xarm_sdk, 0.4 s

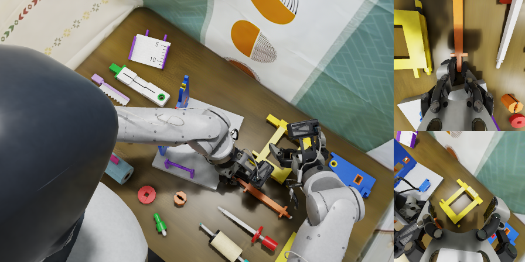R 514 -237 151, 58 57 -57, 70 -71 0, 121. L 377 -173 18, -3 -49 -87, -100 5 1, 10. Camera 113 -203 1105, 28 19 -94, 55 -83 0
right.set_servo_cartesian([513.7, -236.5, 150.7, 180.0, -54.9, 44.6])
right.set_gripper_position(850)
left.set_servo_cartesian([376.8, -172.5, 17.6, 179.6, -29.6, -92.9])
left.set_gripper_position(71)

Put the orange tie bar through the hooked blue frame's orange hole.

right.set_servo_cartesian([513.6, -236.6, 150.5, 179.9, -54.9, 44.7])
left.set_servo_cartesian([377.8, -173.2, 43.4, 179.8, -29.8, -92.9])
left.set_gripper_position(0)
